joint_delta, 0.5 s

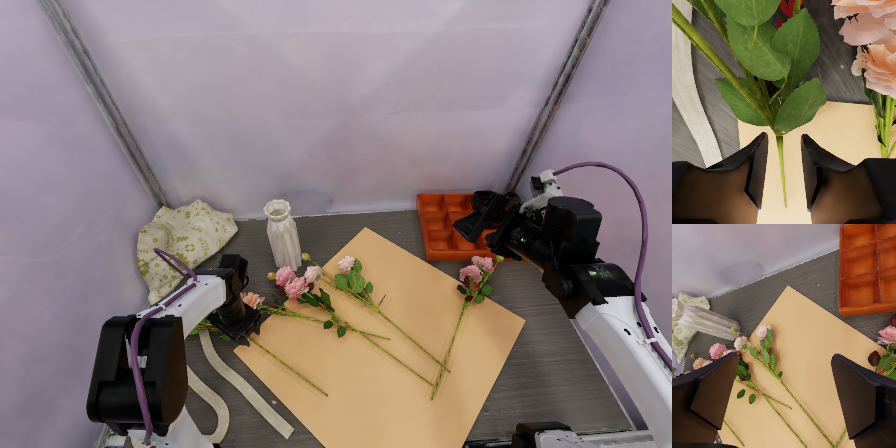R joints -1 65 65 -21 -12 28, 366 -256 317, 92 21 -34, 0 -86 -51, 89. L joints -5 101 63 -47 -7 -58, 304 268 41, 10 11 -99, 80 -60 1, 31. Camera -73 48 831, 69 -2 -73, -6 -100 -3

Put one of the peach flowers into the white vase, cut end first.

L502502496497499499496
